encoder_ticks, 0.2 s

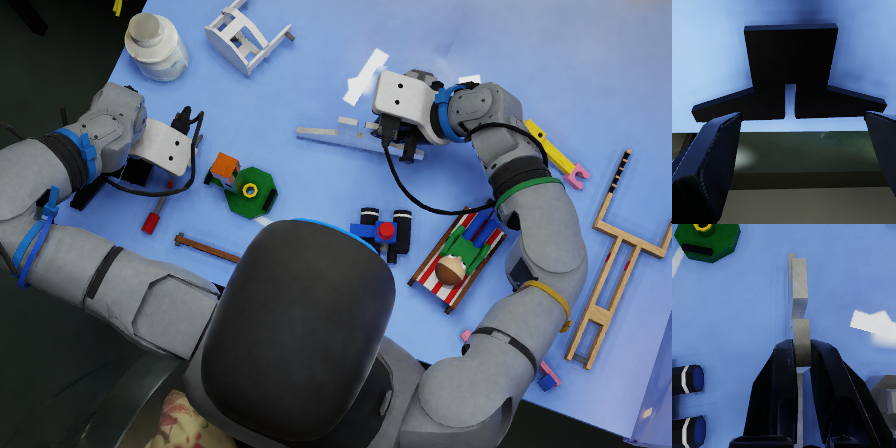R joints -77 -26 70 39 39 9 60, 313 36 89, -12 69 -72, 99 17 -1, 8. L joints -14 103 -38 -19 2 26 -61, 173 337 67, -4 24 -97, -100 -4 3, 68. Camera -14 -32 1008, 20 8 -98, 36 -93 0
1177,1755,2849,2489,2489,2148,2730,8,1892,3222,1620,1832,2070,2344,1356,68

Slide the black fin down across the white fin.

1177,1755,2849,2489,2489,2148,2730,0,1888,3217,1620,1842,2083,2346,1351,68
